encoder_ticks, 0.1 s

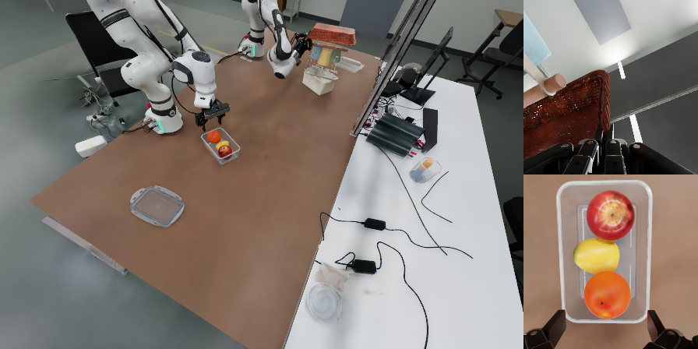R joints 1 -28 1 -174 0 145 28, 296 -525 128, 0 0 -100, -42 -91 0, 88. L joints -66 47 17 -93 67 49 77, 473 335 342, 13 89 44, -89 -9 44, 6. Camera 852 -1168 868, -22 55 -81, 89 45 7
2063,1725,2064,74,2049,3703,2362,88,1297,2581,2238,985,2811,2611,2923,6

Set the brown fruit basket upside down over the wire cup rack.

2063,1725,2064,74,2049,3703,2362,88,1297,2600,2237,970,2817,2612,2931,0
